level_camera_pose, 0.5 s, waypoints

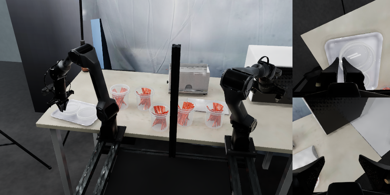R 574 644 1089, 38 81 44, 76 0 -65, 100. L -455 792 1194, -8 100 5, 55 0 84, 10. Camera 836, 0 52 86, 100 0 0
R643661522538581544576500435100 L386698548492600505555500584010

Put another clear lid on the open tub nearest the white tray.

R644661522538581544576500435100 L408670560494600507577500564000
